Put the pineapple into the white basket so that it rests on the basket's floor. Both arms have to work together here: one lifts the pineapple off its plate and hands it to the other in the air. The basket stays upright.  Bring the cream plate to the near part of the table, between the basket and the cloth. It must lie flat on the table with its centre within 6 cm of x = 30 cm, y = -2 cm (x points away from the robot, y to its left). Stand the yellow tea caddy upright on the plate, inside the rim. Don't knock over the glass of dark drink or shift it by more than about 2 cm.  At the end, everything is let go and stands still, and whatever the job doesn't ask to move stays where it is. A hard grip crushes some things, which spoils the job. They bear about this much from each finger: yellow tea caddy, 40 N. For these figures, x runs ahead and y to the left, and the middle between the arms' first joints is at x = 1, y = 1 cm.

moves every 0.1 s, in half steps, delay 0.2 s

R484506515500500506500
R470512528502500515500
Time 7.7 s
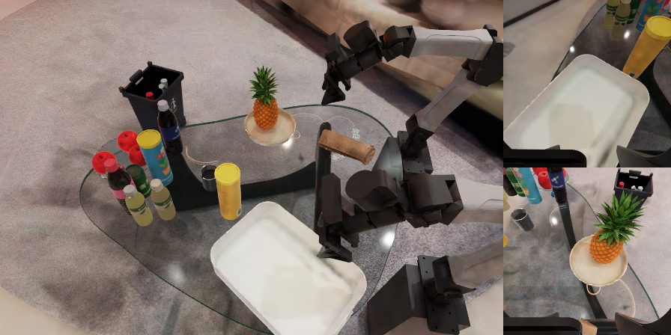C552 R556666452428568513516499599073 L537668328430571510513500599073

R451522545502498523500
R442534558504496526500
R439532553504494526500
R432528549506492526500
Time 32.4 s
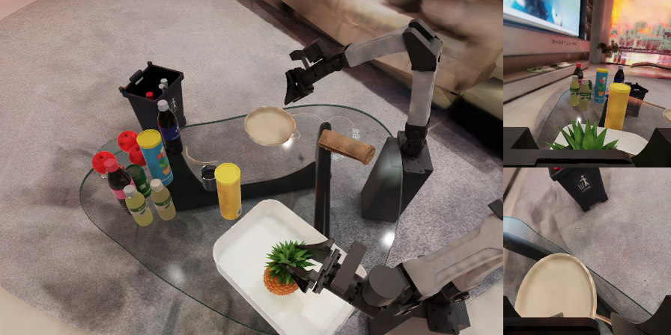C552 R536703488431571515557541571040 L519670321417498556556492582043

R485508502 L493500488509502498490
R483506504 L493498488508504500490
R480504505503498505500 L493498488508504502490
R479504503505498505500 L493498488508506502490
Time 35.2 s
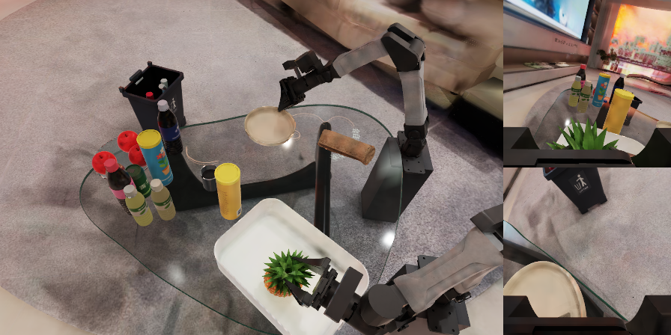C552 R529715492428568517556542571043 L517671315417494556556477580043

hold
hold
R501504496
R501504496
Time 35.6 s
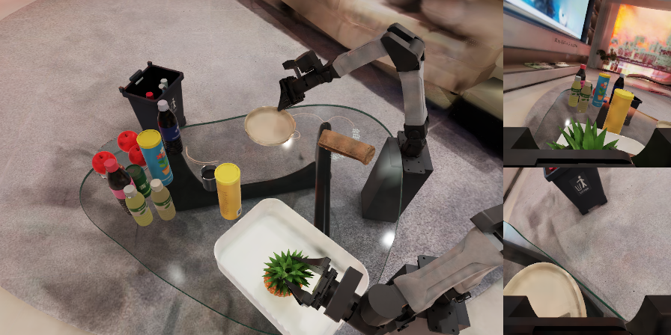C552 R529715492428568517556542571043 L517671315417494556556477580043

R501502496
R500502498500500500460 L500500500500500500531
R499502498500500500460 L500500500500500500531
R499502498500500500471 L500500500500500500530
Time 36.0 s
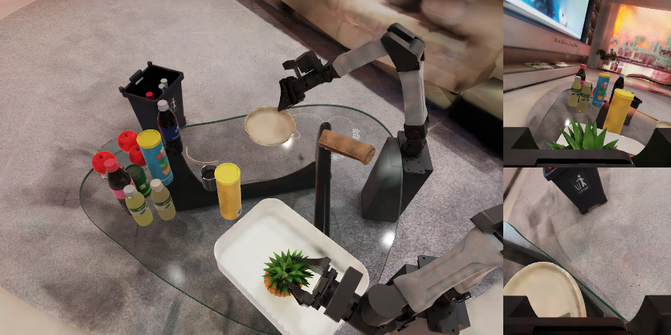C552 R529715492429568517557541571029 L517671315417494556556477580044

R499502498502500500492 L500498500500500500509
R500502500502500500495 L502496500
R500502500500500500495 L502496500
R500502500500500500495 L502496500
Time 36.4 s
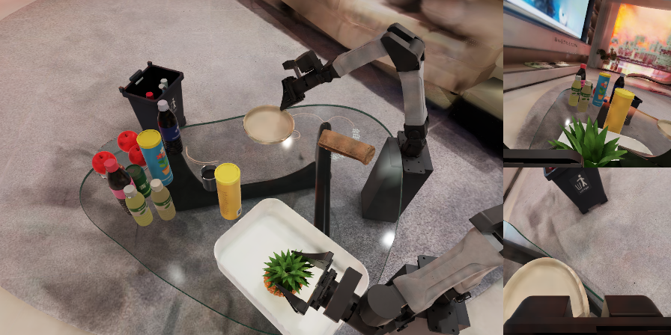C552 R529715492429568517556542571006 L517672315417495556556477580073

L502496500
hold
R494484499493498504495 L507474496
R491468496485498509495 L512450493
R487456478479492511495 L519420490
R485442461474486514495 L519400488
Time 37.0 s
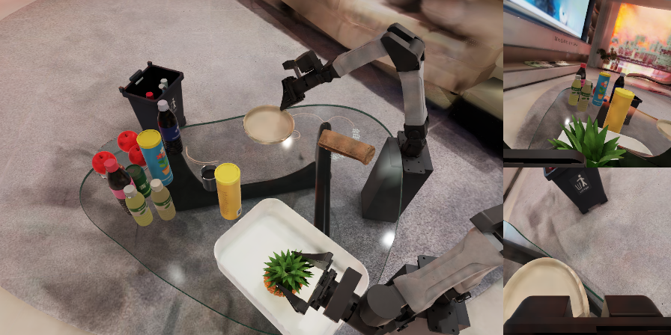C552 R529715492429568516556542571006 L517672315417495556555476580073

R482432448473480518495 L522400487
R484434426477472517495 L510436519496498493500
R488436408483466518495 L500470549492496483500
R492436395489460518495 L490494572489494479500
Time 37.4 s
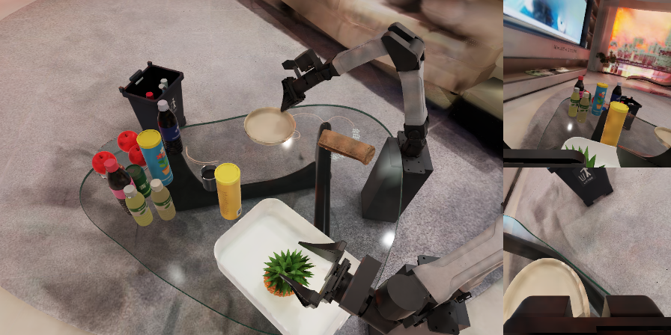C552 R530714487429570506554549569006 L519654314417492556556482581073

R493436412494466517495 L490508549492492482500
R496436408496464517495 L482520539490486483500
R502440410498464518495 L475526541485484484500
R509444399496460516495 L471520557483482485500
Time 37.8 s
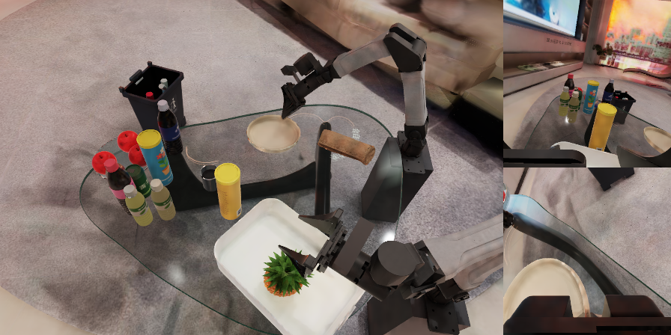C552 R529713475428569494544552573006 L518652326418501558556481580073

R506444421496466516495 L478510546486488490500
R505444415496464516495 L474512539484484490500
R512446412496462516495 L470518538482482489500
R521448400496460516495 L464522553481482487500
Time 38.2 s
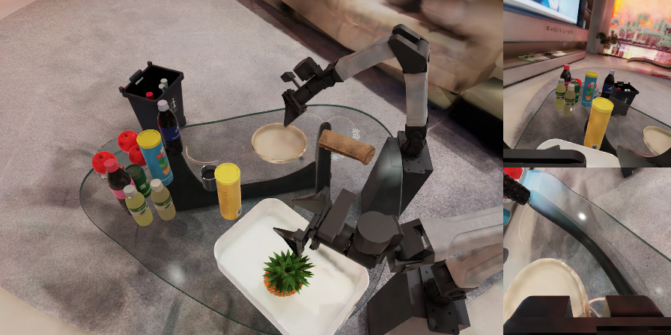C552 R531712465430569484533553578006 L516654338418510556554484583073

R517448418494466515495 L473522543485486488500
R522450415492464515495 L472526538485484488500
R525450416492462515495 L469526540483482487500
R534452405492460515495 L463524555481482487500
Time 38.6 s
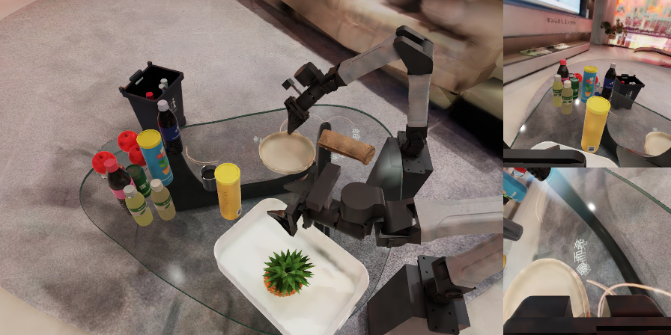C552 R534712453432569473521553582006 L513656349417518553551489585073

R526452422493466513495 L473520543484488490500
R532452415493464513495 L472532536484486490500
R536454414493462513495 L469544533484484490500
R549456405491460512495 L460552546483484487500
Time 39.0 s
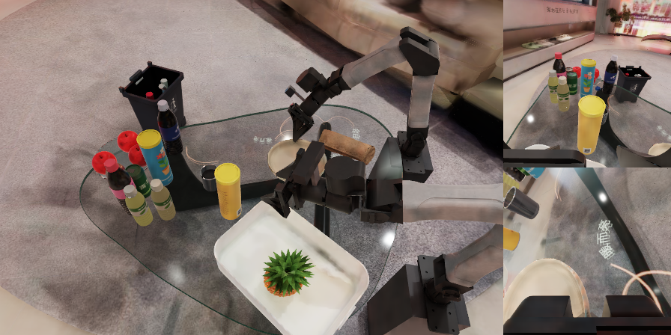C552 R538711444437569464510553584006 L510658359417526549549493587073

R538456423491466512495 L472542536488488491500
R540458422489466512495 L474550522489490493500
R543460420489464512495 L473558510493490496500
R549460411489462512495 L464568512494490499500
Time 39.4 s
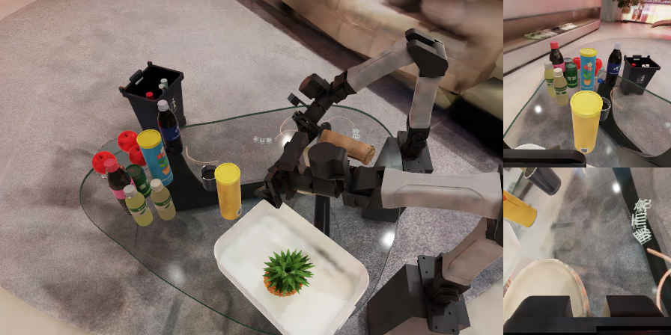C552 R544711433443568455497553585006 L506665368417534544546497589073

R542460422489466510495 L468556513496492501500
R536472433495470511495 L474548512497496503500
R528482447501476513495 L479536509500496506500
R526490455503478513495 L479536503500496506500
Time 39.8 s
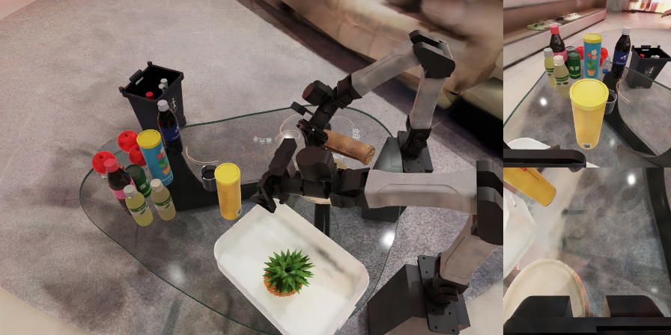C552 R550711424449568448485553584006 L502675369417538540543499590073

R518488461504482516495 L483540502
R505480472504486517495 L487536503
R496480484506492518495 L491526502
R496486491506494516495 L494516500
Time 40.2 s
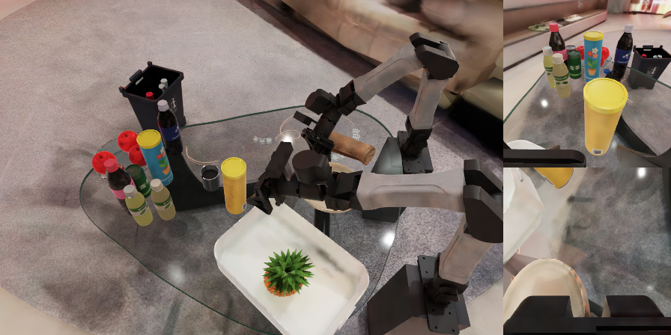C552 R554714419454570446479551583006 L501678369416536539542499591073

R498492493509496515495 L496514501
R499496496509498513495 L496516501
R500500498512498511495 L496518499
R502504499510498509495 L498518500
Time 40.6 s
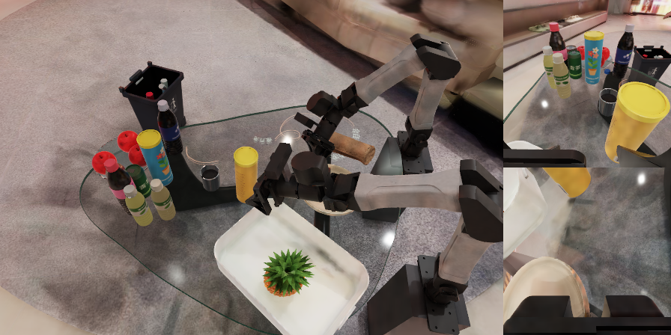C552 R554715417451569447474546585006 L500678369415535539542499591073

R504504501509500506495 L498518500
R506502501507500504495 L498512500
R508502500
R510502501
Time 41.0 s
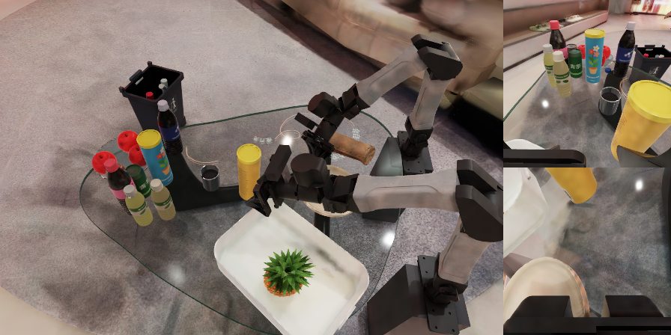C552 R553715417449569448472544585006 L500681369415536539541500591073

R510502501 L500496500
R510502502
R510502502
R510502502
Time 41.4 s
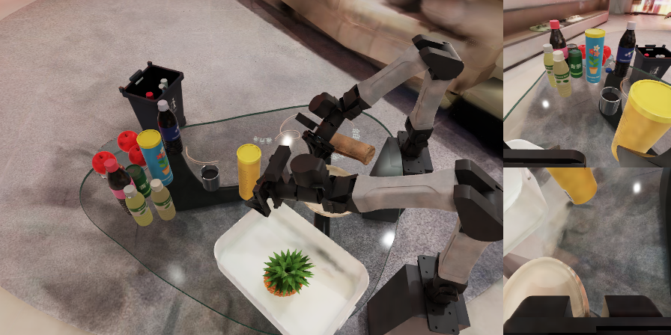C552 R553715417448569450472541586006 L499681369415535539541500591073

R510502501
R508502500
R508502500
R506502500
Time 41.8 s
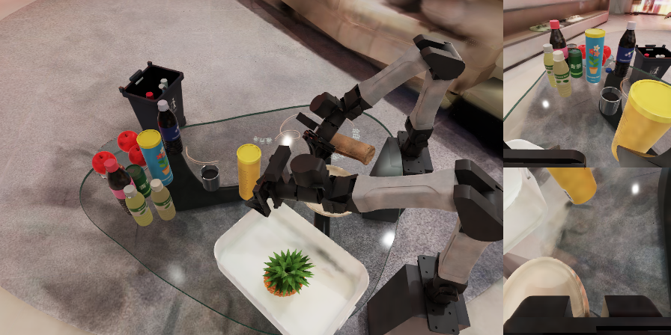C552 R553715417448569450472541587006 L499681369415535538541500591073

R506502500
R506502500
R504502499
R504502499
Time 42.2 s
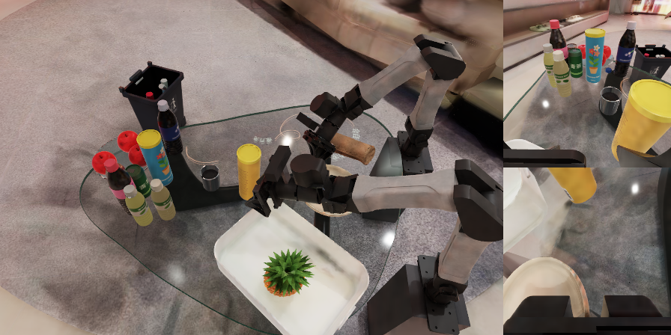C552 R553715417448570451471540587006 L499681369415536538541500591073

R504502499
R504500499499500498514 L505498505500504500500
R502498499499500498513 L508498510500506500500
R500478506498500500512 L512498517500510500500
R484450513499500506500 L515498522500514500500
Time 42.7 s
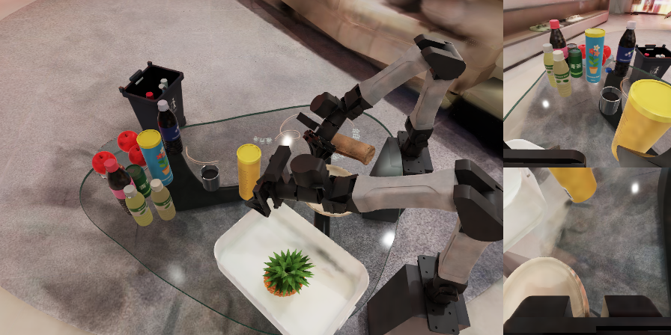C552 R555716417451571451473541587021 L500681369415536539541500591073

R473420524501500513500 L518496525502518500500
R460394535503502519500 L522494528502518500500
R451386537504502524500 L520492528502518500500
R461392548514506526500 L523486533501520502500
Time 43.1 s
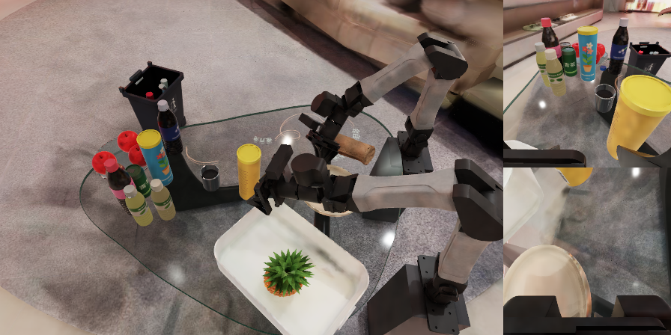C552 R558711420454575452476542588018 L502683372418537543546500589073

R474404555522510526500 L524482535503522503500
R480424553523510522500 L522482528503518503500
R478422563529514526500 L524482529503520503500
R472420569532516527500 L524480529503520503500
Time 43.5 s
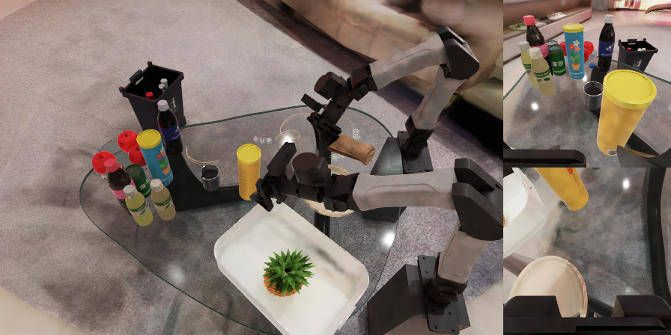C552 R558699426448575459477534591018 L505683377422537550554499584073

R470426563528516528500 L520478526503518505500
R466424560528516528500 L519476523503516505500
R466430553526514527500 L517476521503514505500
R466432551524512527500 L514476518503512505500
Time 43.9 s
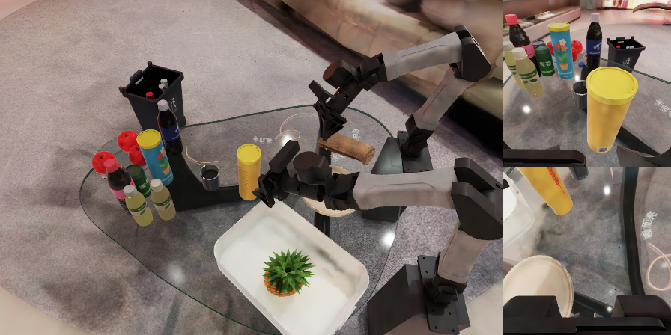C552 R559693434443577472482521596018 L507684380426538556560499580073

R467432547522510526500 L513476516503510503500
R465436539518508525500 L512476511503508503500
R463438534514508526500 L510476509503508503500
R464442530512506526500 L510476509503508503500
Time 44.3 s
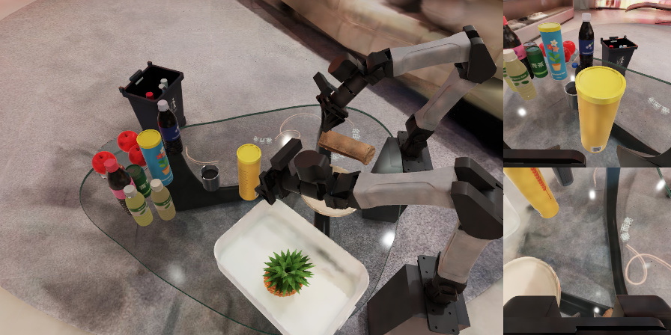C552 R560690439440578482486512598018 L508684382428538558563499578073

R464442528512506526500 L510476509503508503500
R464440528512506526500 L510476509503508503500
R463438526512506526500 L510476509503506505500
R463438526512504526500 L510476509503506505500
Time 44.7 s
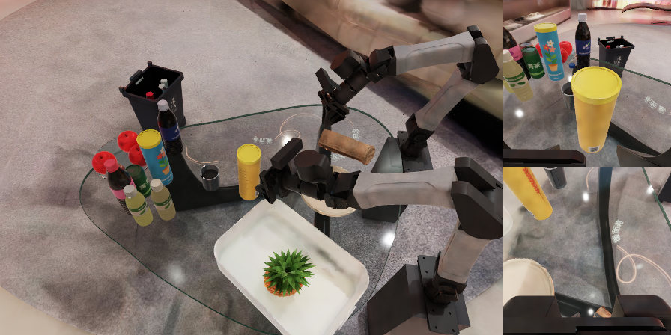C552 R560688442438577487488507599018 L509684383430537560565499576073

R462442521508504525500 L508476508501506502500
R463446517506502524500 L507476506503504503500
R461448515505502522500 L503476503
R462450513505500522500 L503476503
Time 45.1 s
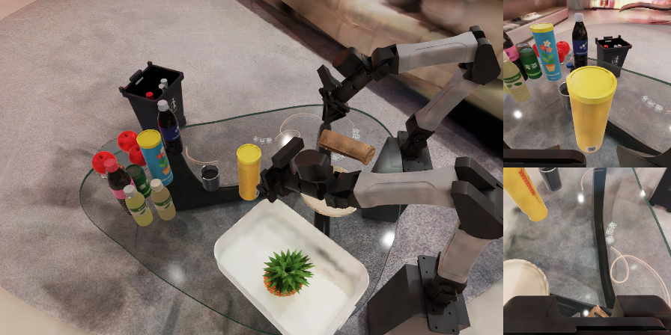C552 R560687443437577490490504599018 L510684384430537561566499575073

R460450511504500524500 L503476503
R462452511504500524500 L503478503
R465456510503500521500 L502482500
R469464507504500517500 L500490500
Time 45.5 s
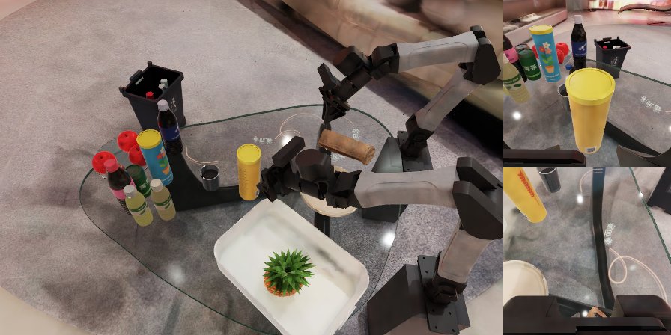C552 R559685444436576491490503599018 L510682384430536562566499575073

R479476503501500513500
R490492499500500506500
hold
R502506499 L496498499
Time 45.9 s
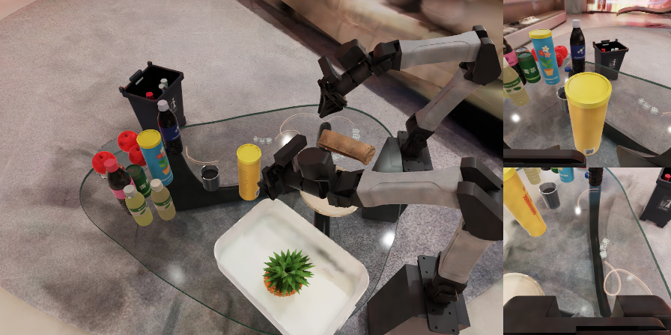C552 R555680445429570492490500599018 L511681384431536563567499574073

R504506499 L496496501
R505508497 L496496501
R505508497 L498498501
R504508499
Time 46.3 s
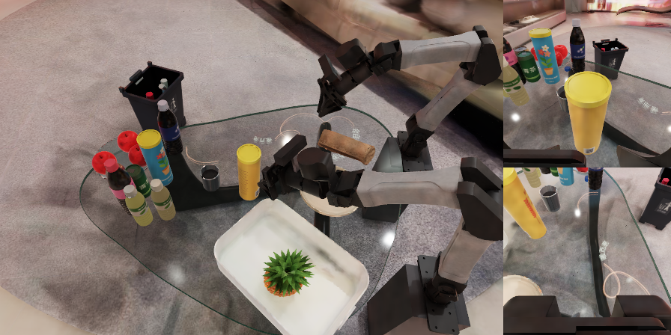C552 R555679445429570492490500599018 L510681384431536563567499574073

R504508499
R504508499
R504506499
R504508499
R504506499
R504506499
hold
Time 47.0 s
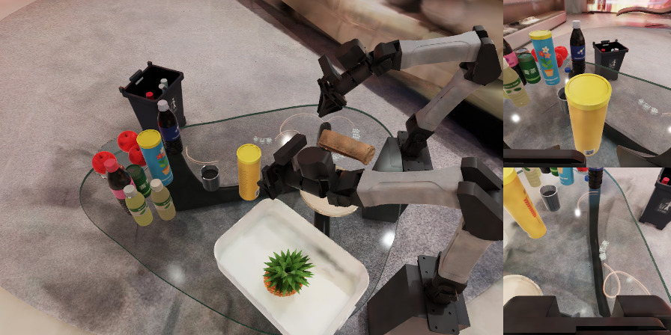C552 R555680445429570492490500599018 L510681384431535563567499574073

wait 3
L481504518
L462506536
L450512549
L455522548
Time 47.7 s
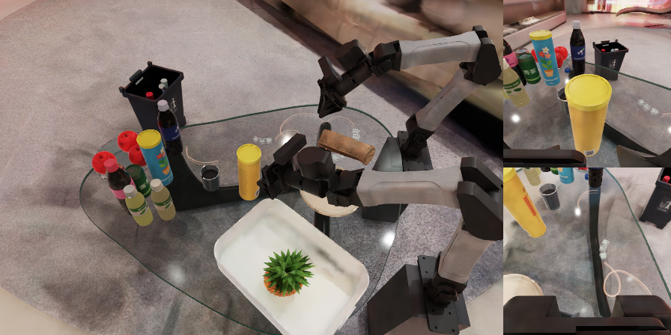C552 R555680445429570492490500599018 L508680386431534563567499574073

L465530539
L475526527
L478522521
L482518520
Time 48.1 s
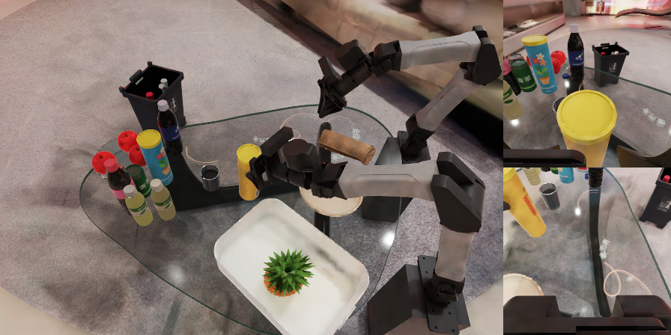C552 R555680445430571492490500599018 L502682392431534564568500574073

L484518521
L487520519
L487522517
L487522517
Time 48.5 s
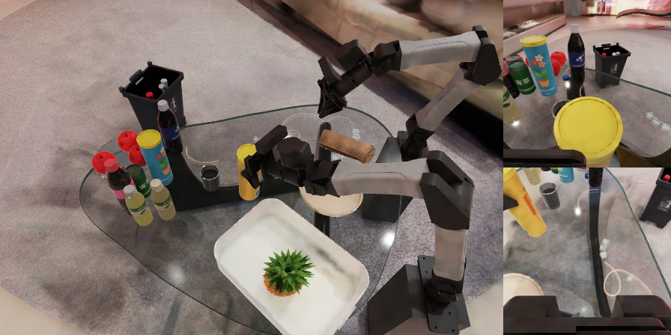C552 R555680445430571492490501599018 L499683394430534563567500574073

L487522517
L492522515
L498520510
L500520506497500495500
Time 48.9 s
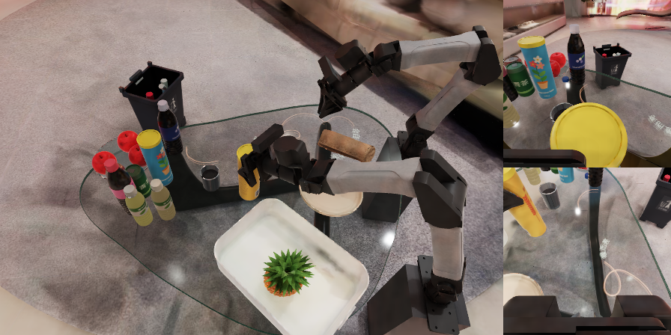C552 R555680445430571492490501599018 L496683397430533563567500574073

L500518506
L501520504497500495500
L500518506497500495500
L501518504
L501514502
L502508500
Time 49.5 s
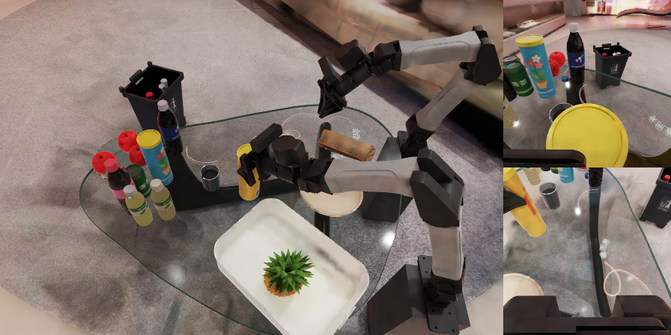C552 R555680445430571492490501599018 L496685397430534563567500574073

hold
hold
hold
R498498500500500500540 L500498500502500500494
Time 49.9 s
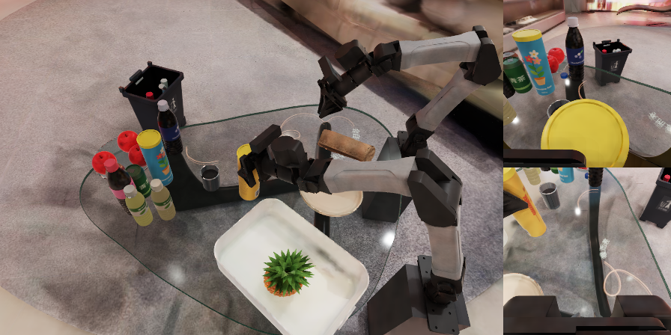C552 R555680445430571492490501599018 L496686397431536563567500574073

R498498500500500500540 L500498500502500500494
R500498500500500500540 L500498500500502500489
R500498500500500500522 L500498500500502500489
R500498500500500500508 L500498500500502500494
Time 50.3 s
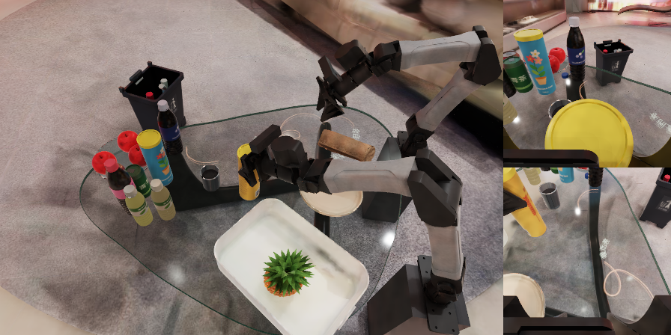C552 R555680445430571492490501599065 L496686397430536562566500575065

L500498500500502500490
L500498500500502500494
L500498500500502500494
L502474500500502500494
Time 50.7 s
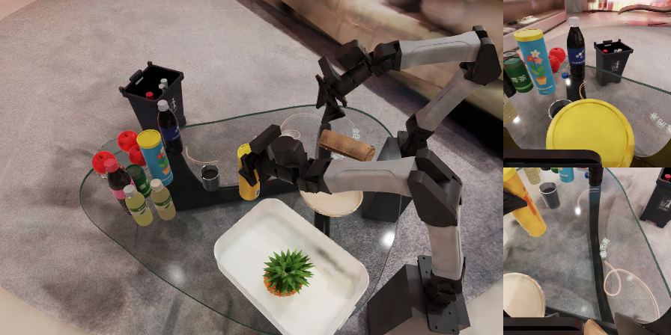C552 R555681445430571492490501599072 L496686397430536562566500575063

L506448501500502500504
L516422500
L525398500
L533378500504500507500
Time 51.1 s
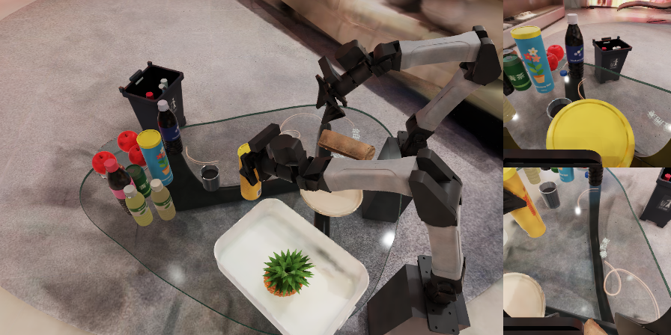C552 R555681445430571492490501599072 L497685397432540562567498574063

L555376502507502512500
L574382502509502515500
L589402498509502515500
L567436494506500510500
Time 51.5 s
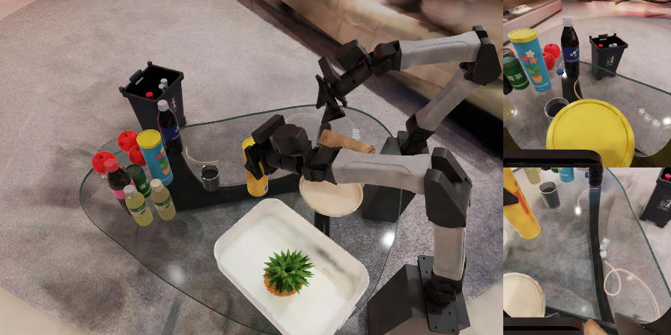C552 R555681445430571492490501599072 L503675398434540564569498572063

L566464492504498507500
L568480490503498505500
L584482486503498505500
L564464493508498510500
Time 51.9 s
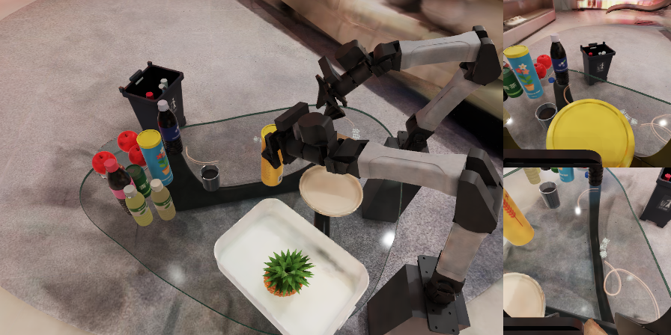C552 R555681445430571492490501599072 L514671399436539566571499570063

L563450495509498513500
L565450494511496513500
L579456491509496513500
L559458494511496513500
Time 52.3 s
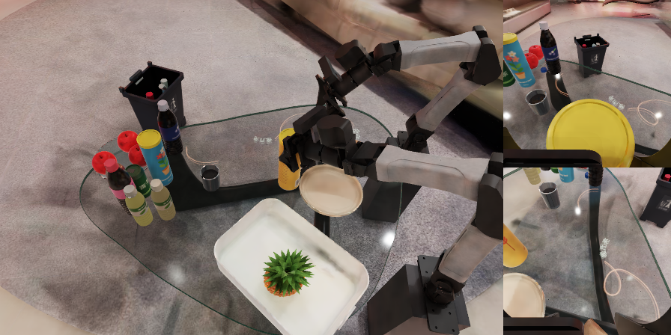C552 R555680445430571492490501599072 L528672398438542566573499569063

L559458496512496511500
L560462492512496511500
L575468490510496511500
L557466494510496511500
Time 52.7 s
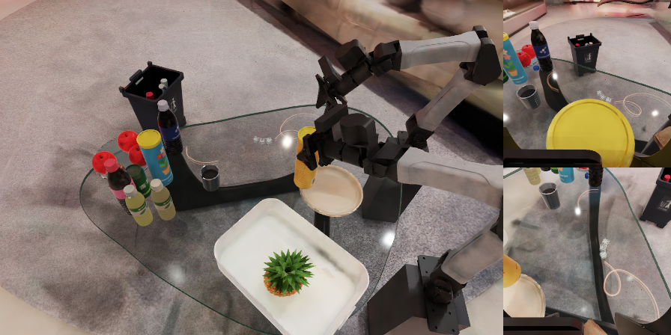C552 R555680445430571492490501599072 L540672398439542568574499567063

L557466496512496511500
L560476490510494509500
L574486486508494508500
L556480489508494508500
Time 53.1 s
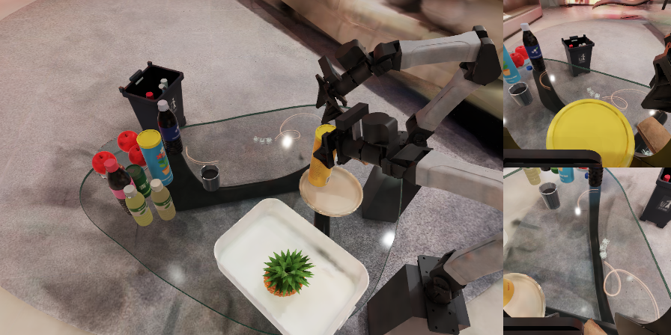C552 R555680445430571492490501599072 L552671399441540569576500565063

L535502490511494507500
L514524487509492506500
L508542485509490506500
L506532491511492507500
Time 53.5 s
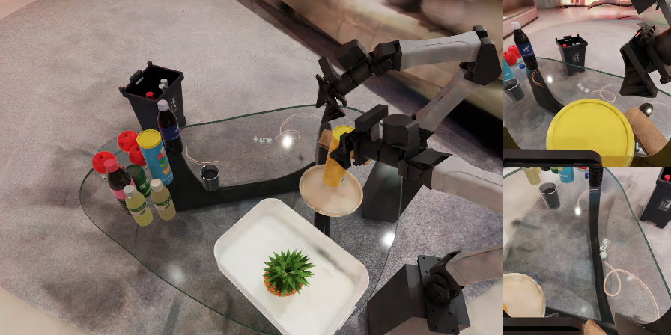C552 R555680445430571492490501599072 L561674399442540571577500563063

L501500502516494510500
L494484509517494513500
L490482508517494513500
L488490505515494512500
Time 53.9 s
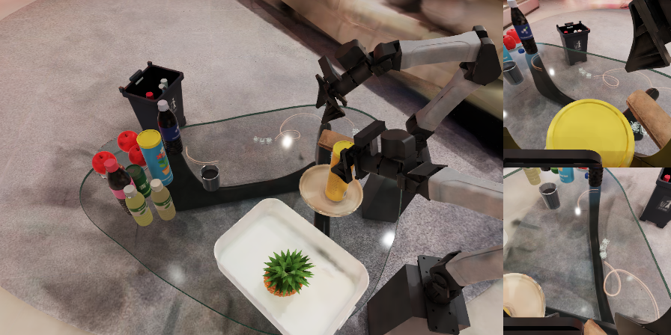C552 R555680445430571492490501599072 L564683396442544569577500564063

L491500502512494509500
L491502502511494507500
L493500504511496507500
L493498504513496507500
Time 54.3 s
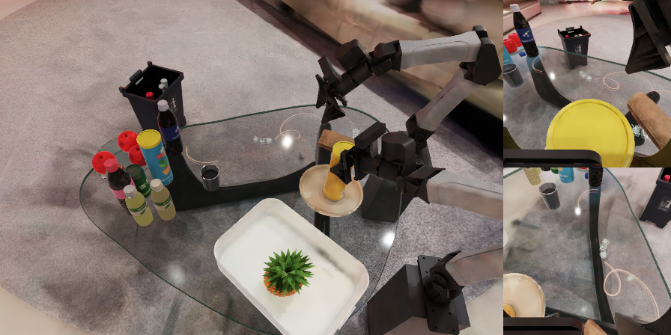C552 R555680445430571492490501599072 L563685397441541569576500565063

L494502500511496507500
L496502499509496506500
L496500499507496506500
L497500497505496503500
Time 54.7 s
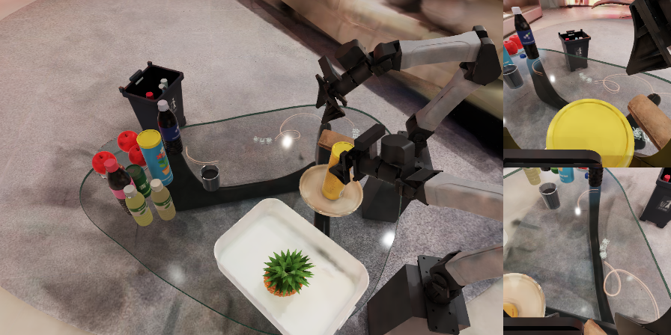C552 R555680445430571492490501599072 L563685398440538570576500565063

L499500496503496503500
L499500496503496503500
L499500496503496503500
L499500496
